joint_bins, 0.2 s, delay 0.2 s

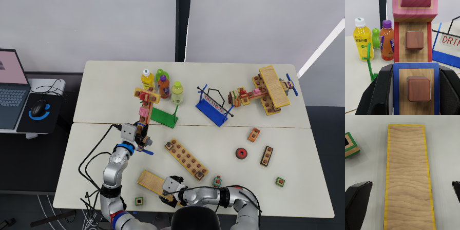R joints -51 -23 66 -25 68 48 -34, 191 96 65, 33 68 -65, 90 -44 0, 81. L joints -41 50 14 -14 -56 60 -6, 394 181 253, 90 -38 -23, -38 -93 5, 31. Camera 41 49 1048, 44 2 -90, 2 -100 -2

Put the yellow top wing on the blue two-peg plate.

128 128 128 128 128 128 128 255 143 119 145 122 131 137 132 52
